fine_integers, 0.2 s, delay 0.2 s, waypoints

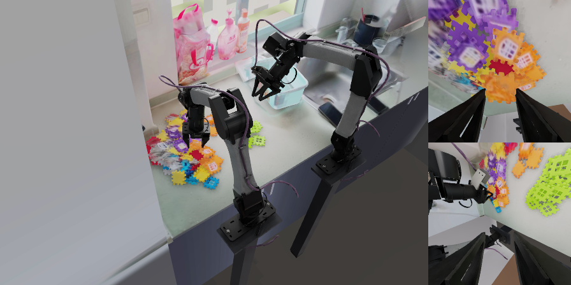R 294 -34 252, 4 70 -71, -7 -71 -70, 44. L 347 215 84, -10 13 -99, -53 -85 -6, 47. Camera -376 655 1093, 52 -38 -76, -58 -81 1
29421,-3372,25214,-23643,1043,-155,4408,34746,21495,8389,-29203,8278,2053,4713

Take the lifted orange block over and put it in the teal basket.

29558,-2616,24637,-23733,1128,-170,4378,34342,18901,10497,-31410,3028,1314,136
